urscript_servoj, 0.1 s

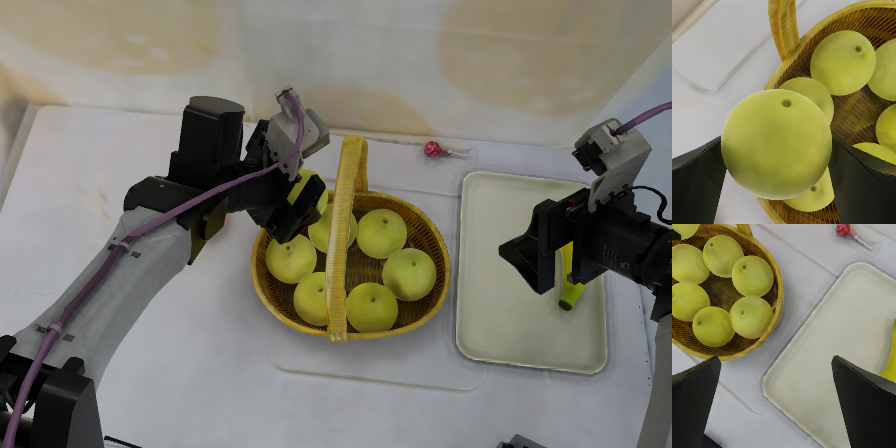R joints -25 66 69 -61 -47 -36, 263 -232 245, 64 51 -57, 50 -84 -19, 84. L joints -17 90 62 -17 31 22, 362 38 138, 43 -68 -60, -81 -58 7, 70. Camera 3 4 864, 40 -2 -92, -1 -100 2
servoj([-0.4413, 1.1553, 1.2107, -1.0653, -0.8278, -0.6298]) # right
rq_move(8) # right
servoj([-0.3006, 1.5731, 1.0856, -0.2934, 0.5459, 0.3871]) # left
rq_move(50) # left

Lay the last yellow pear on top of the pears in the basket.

rq_move(6) # right
servoj([-0.3047, 1.6225, 1.0405, -0.2679, 0.5384, 0.3889]) # left
rq_move(95) # left
